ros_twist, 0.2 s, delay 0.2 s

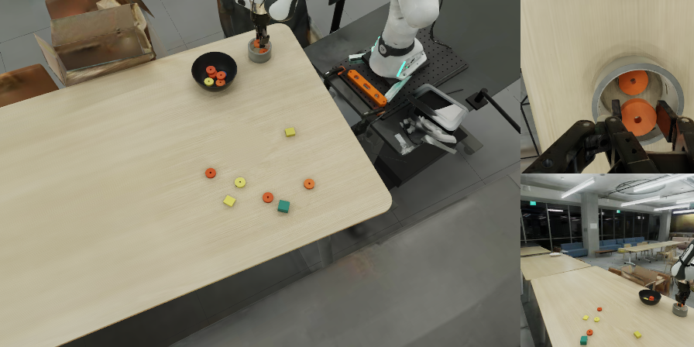R 369 -329 69, -1 -1 -100, 27 96 -1, 35. Camera 1014 682 1303, -25 -38 -89, -85 53 0

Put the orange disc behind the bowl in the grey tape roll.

twist: {linear: {x: 0.019, y: -0.008, z: -0.030}, angular: {x: 0.00, y: 0.00, z: 0.00}}
gripper: {position: 0.000}
